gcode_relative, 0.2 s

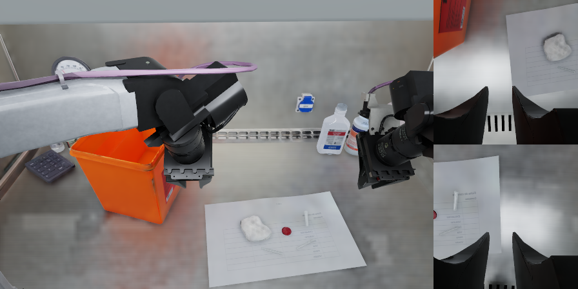R 285 -318 144, 51 4 -86, 5 -100 -2, 27. L 239 45 197, 54 -3 -84, -2 -100 2, 27. Camera -143 1 593, 78 0 -63, 0 -100 0

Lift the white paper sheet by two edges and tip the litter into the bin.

T1 G91 G1 X-0.8 Y2.4 Z-10.9 A0.0 B-0.1 C0.1 S26.0
T2 G91 G1 X0.2 Y-4.9 Z-21.7 A0.6 B0.2 C0.8 S25.7
